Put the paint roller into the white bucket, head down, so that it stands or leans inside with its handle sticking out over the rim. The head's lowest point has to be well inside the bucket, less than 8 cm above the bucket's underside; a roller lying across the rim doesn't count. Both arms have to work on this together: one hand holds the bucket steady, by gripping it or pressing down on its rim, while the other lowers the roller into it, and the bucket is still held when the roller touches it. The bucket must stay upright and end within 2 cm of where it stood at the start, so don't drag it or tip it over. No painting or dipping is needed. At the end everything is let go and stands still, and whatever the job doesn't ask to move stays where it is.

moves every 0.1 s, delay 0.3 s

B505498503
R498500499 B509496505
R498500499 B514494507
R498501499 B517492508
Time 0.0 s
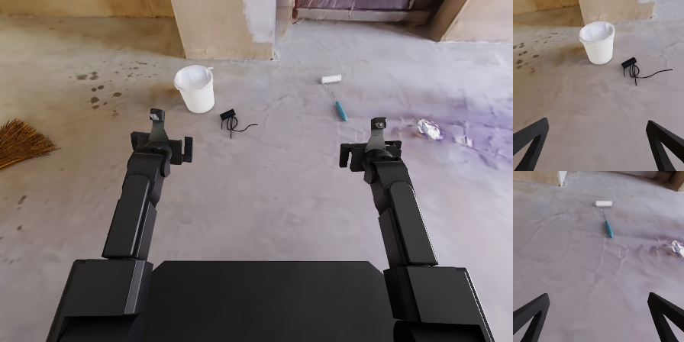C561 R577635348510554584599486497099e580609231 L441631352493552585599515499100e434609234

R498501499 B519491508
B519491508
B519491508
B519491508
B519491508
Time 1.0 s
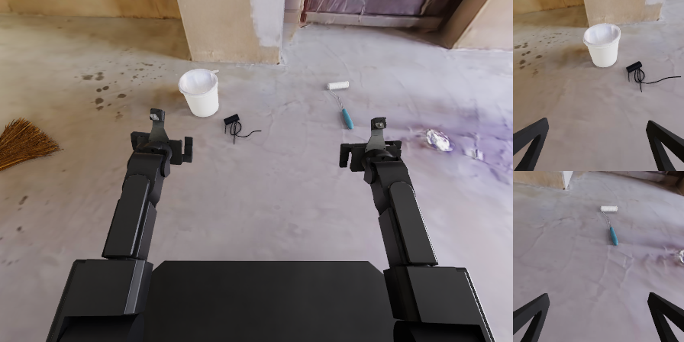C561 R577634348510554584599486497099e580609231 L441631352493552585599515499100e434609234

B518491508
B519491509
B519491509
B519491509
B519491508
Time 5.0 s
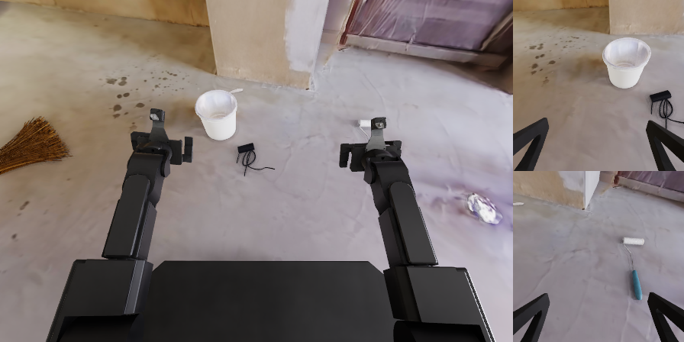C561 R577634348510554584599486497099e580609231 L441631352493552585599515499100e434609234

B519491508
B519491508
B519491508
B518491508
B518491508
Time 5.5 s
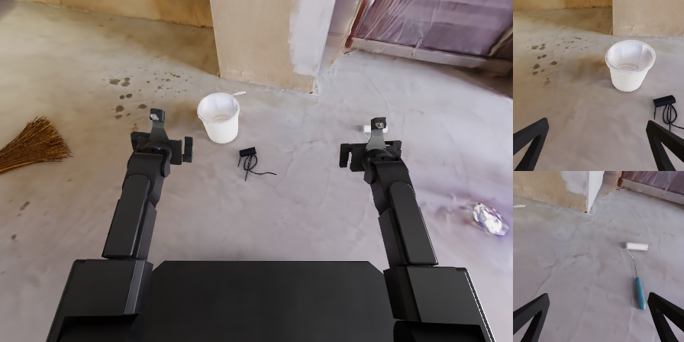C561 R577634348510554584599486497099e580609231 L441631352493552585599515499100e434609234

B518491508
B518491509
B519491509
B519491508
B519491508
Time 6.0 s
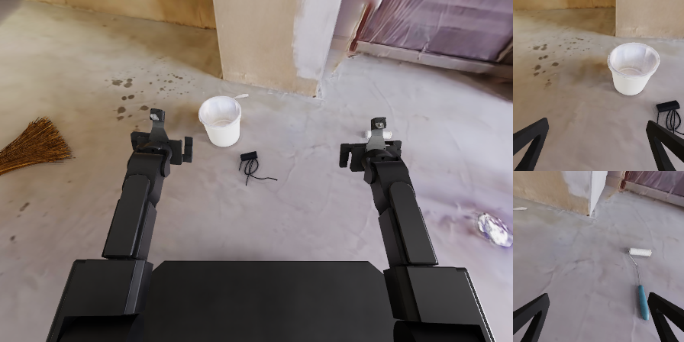C561 R577634348510554584599486497099e580609231 L441631352493552585599515499100e434609234

B519491508
B518491508
B518491508
B518491509
B518491509
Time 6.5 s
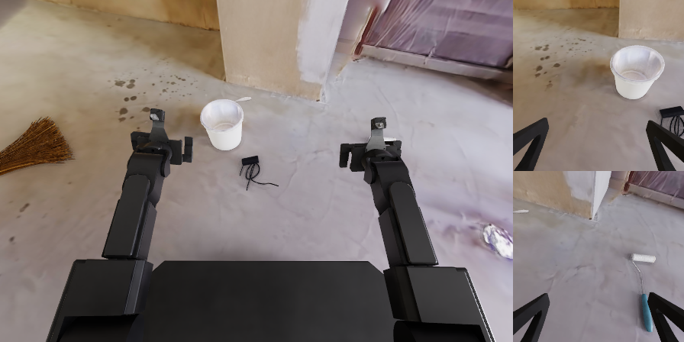C561 R577634348510554584599486497099e580609231 L441631352493552585599515499100e434609234

B519491509
B519491508
B519491508
B519491508
B518491508
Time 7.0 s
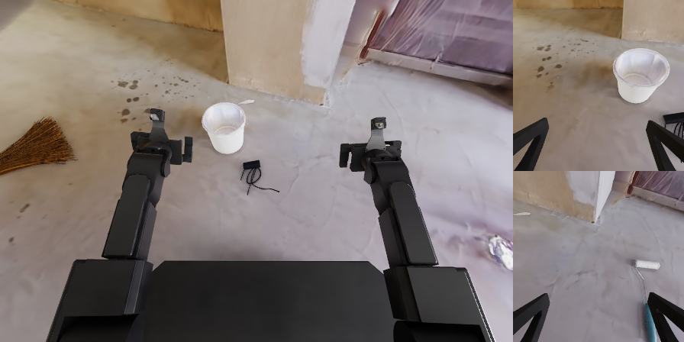C561 R577634348510554584599486497099e580609231 L441631352493552585599515499100e434609234

B518491508
B518491509
B518491508
B518491508
B518491508
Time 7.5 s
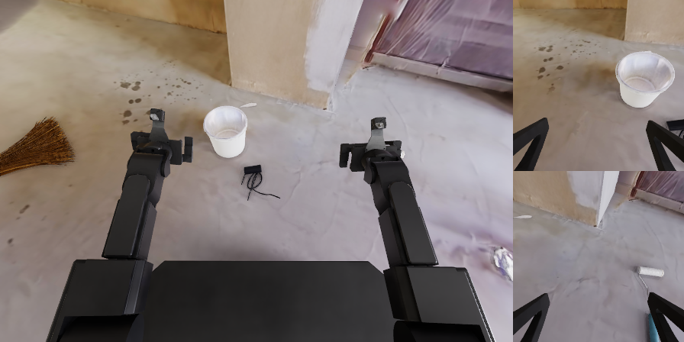C561 R577634348510554584599486497099e580609231 L441631352493552585599515499100e434609234

B518491508
B519491509
B519491509
B519491508
B519491508
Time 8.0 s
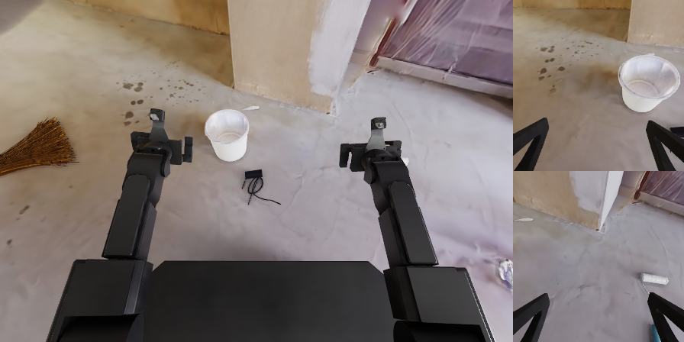C561 R577634348510554584599486497099e580609231 L441631352493552585599515499100e434609234

B518491508
B518491508
B518491508
B518491509
B518490509
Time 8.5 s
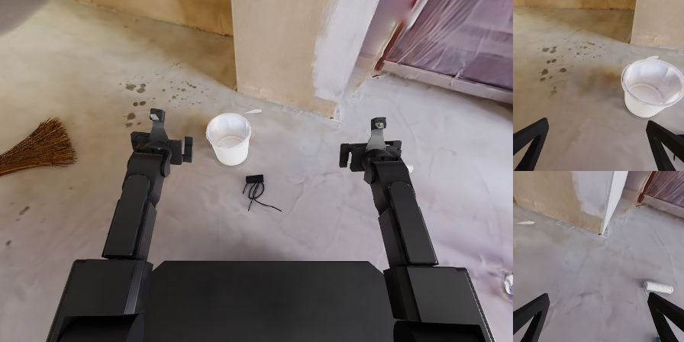C561 R577634348510554584599486497099e580609231 L441631352493552585599515499100e434609234

B518490509
B518490508
B518491508
B519491508
B519491508
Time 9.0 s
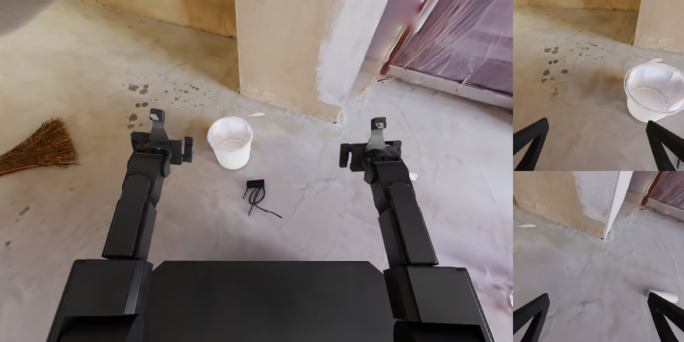C561 R577634348510554584599486497099e580609231 L441631352493552585599515499100e434609234

B519491508
B519491508
B518491509
B518491509
B518491509
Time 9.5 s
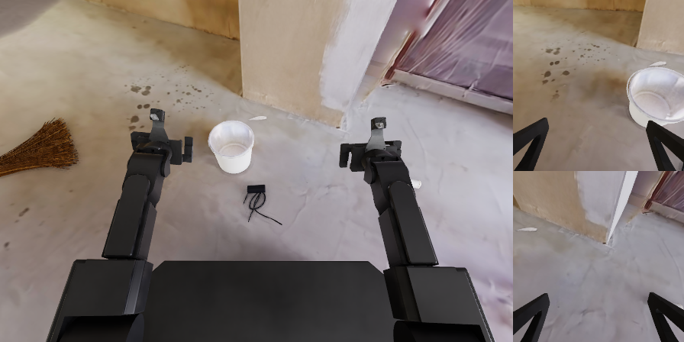C561 R577634348510554584599486497099e580609231 L441631352493552585599515499100e434609234

B518491508
B518491508
B518491508
B518491508
B518491509
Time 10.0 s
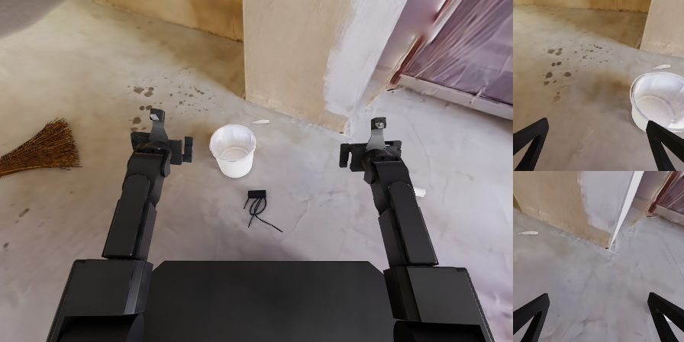C561 R577634348510554584599486497099e580609231 L441631352493552585599515499100e434609234

B518491508
B518491509
B519491508
B519491508
B514493506
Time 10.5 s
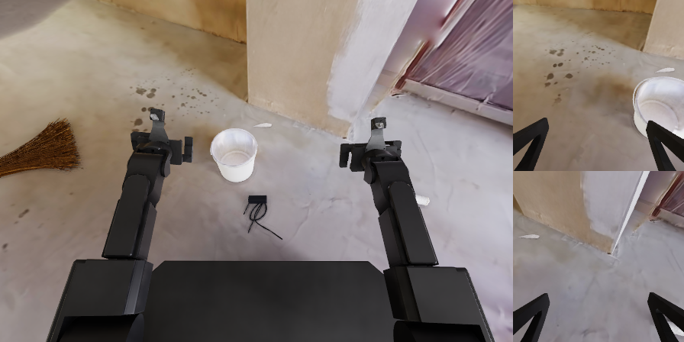C561 R577634348510554584599486497099e580609231 L441631352493552585599515499100e434609234

B509495504
B505497502
hold
hold
hold
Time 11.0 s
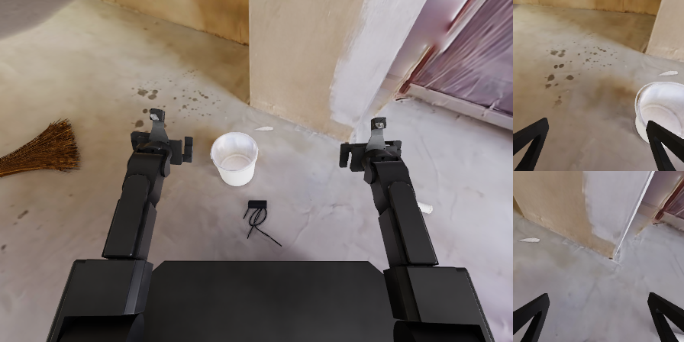C561 R577634348510554584599486497099e580609230 L441631352493552585599515499100e434609234

hold
R509505488499501501500 L503504501499500499500
R516510476499502501500 L506507503498499498500
R523514467498503501500 L508510504498499498500
R526514465497503500491 L512510506498500497490
R528508470499503499491 L513510505497500497490
R525506471500503500500 L513510506498500497495
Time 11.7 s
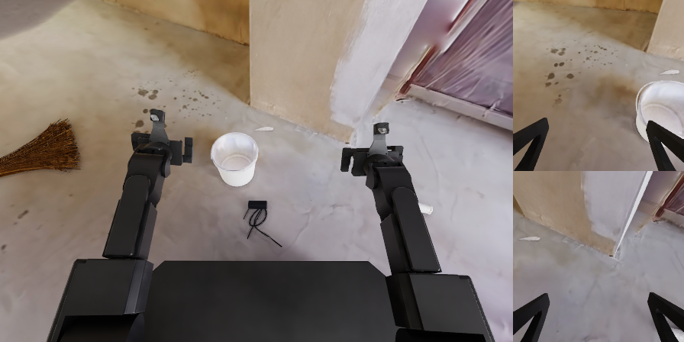C561 R579637344510555583599488496099e581609226 L441632352493553584599514500100e434609234

R525509469499503500496 L513510506498499497495
R525510468499502500495 L513511505497499497495
R526509469499502500500 L514510505498500497500
R527509470498503500495 L513509505498500498495
R526509470498503500495 L512510505497500498495
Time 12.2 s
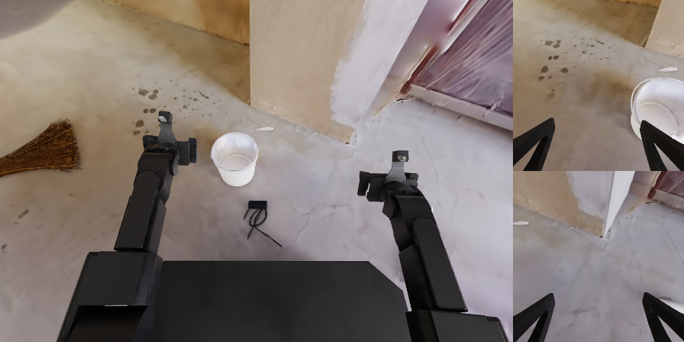C561 R589644328512558581599491492087e584608212 L444637353493557582599511501085e437609237

R525509470 L513510506498500497500
R525509469499502500495 L512509506498499497495
R526511468498503500495 L513510505497499497495
R525511468497503500500 L513510505498500497500
R525514468497503500495 L513509506498500497494
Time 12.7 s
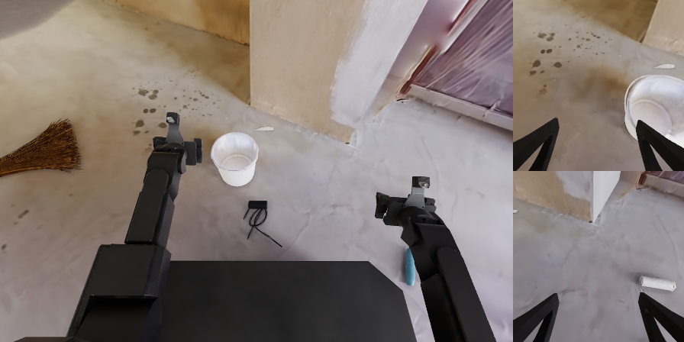C561 R599650314514559579599493488079e588604200 L448641355494560580600508501077e440609240

R526516468497503500495 L513511505497499497494
R525519467496503501500 L514509506498499497500
R524522467496503500500 L514509506498500497495
R522525468496503500500 L513510505497500497495
R520527469496504501500 L513510505497500497500
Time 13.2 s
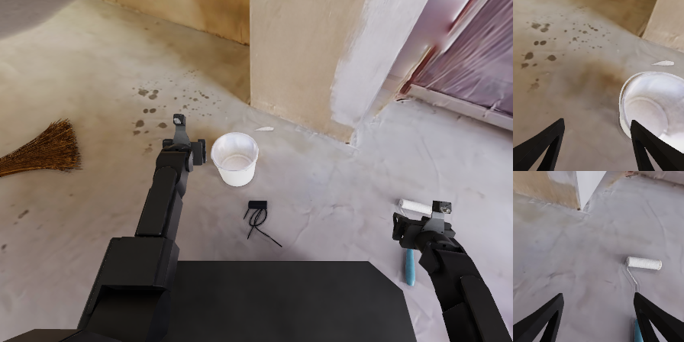C561 R608655301515561578599495484070e590600191 L451646357495563577600505503067e443609243

R520529468496504501493 L514509505498500496495
R519530468495504501493 L514509505498499496495
R519531468494504501500 L513510505498499497500
R518530469496504501500 L514509506498500497495e502497511
R519530468496504501500 L513510505497499497495e501497512
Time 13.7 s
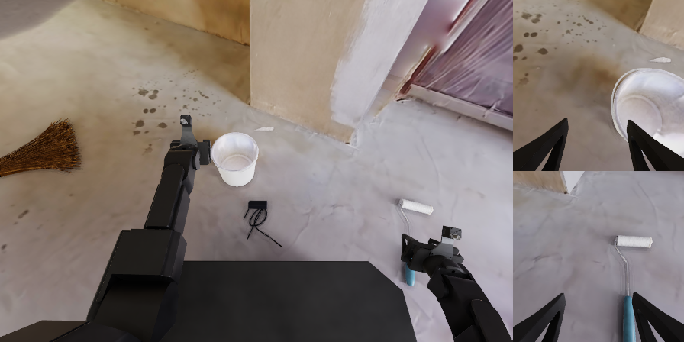C561 R615665288518563575598497479065e591597186 L455651358496566575600502504058e446609246

R518530468495503501500 L510509505
R515520476496502500500 L506506504499500498500
R514516480496502500492 L507505502498500498494
R512513484498502501492 L507504503498500498494
R513514483497503500500 L508502504
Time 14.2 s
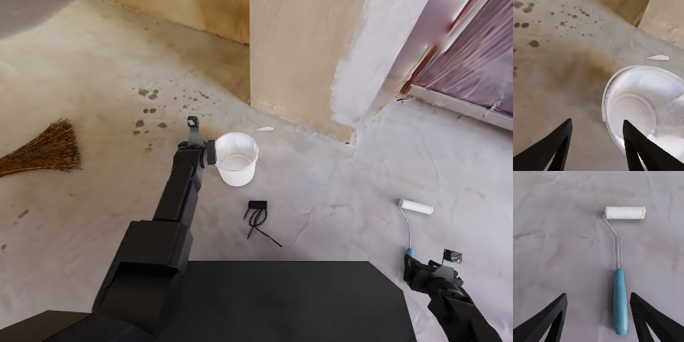C561 R620678277519567572597499475063e592597185 L459655360497569573600498505051e447608250

R513512486498502500500 L509502504
R511508490 L509503503
R511507490498502499500 L509503502
R510505493 L508501503499500498500
R509505495 L508501503e497498506
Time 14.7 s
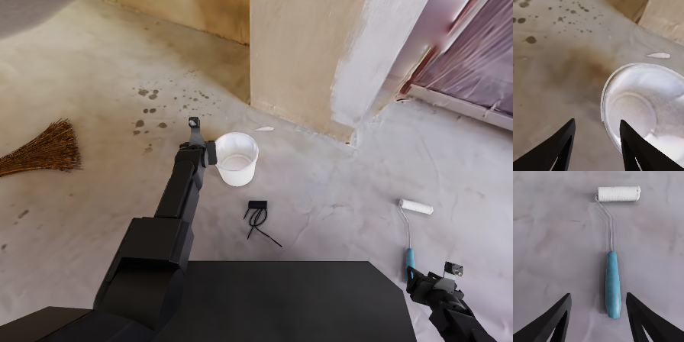C561 R622684270520569570596501473055e593596185 L459657361498570571600498505045e447608252

R508506494499501500500 L508500504e497497507
R509505496 L505500503
R509502500 L497501502
R508500502 L497500502
R507498503 L497499502
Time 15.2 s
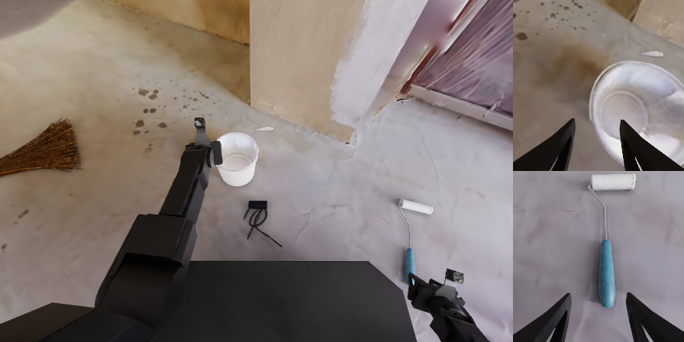C561 R623688266521570568596500471055e593596186 L464658361500571571600495505045e448607253

R506498503 L497499503
R506498503 L497499502
R505499503 L497500501
R504499501 L497500500
L498501500
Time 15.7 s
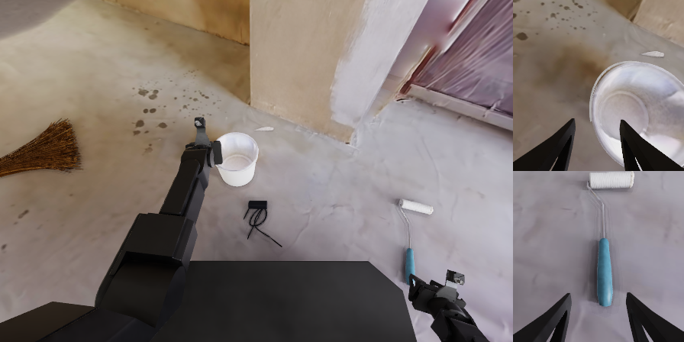C561 R624688266521570568596500471055e594596186 L464658361500571571600495505045e448607253

hold
hold
hold
hold
R504514503499501501500 L499511510500498499500
